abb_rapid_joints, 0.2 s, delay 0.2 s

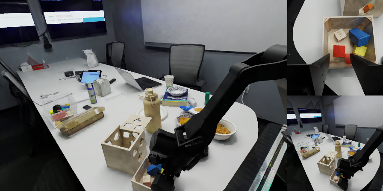R joints 46 116 55 -4 10 23, 305 274 79, 42 18 -89, 36 -93 -1, 43. Camera 34 534 575, 71 -56 -42, -65 -75 -10
MoveAbsJ [46.3,116.5,55.5,-3.8,10.4,22.9], vmax, fine, tool0;
g_MoveTo 43.4;

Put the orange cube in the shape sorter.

MoveAbsJ [45.9,119.0,56.2,-1.9,10.1,22.2], vmax, fine, tool0;
g_MoveTo 43.6;
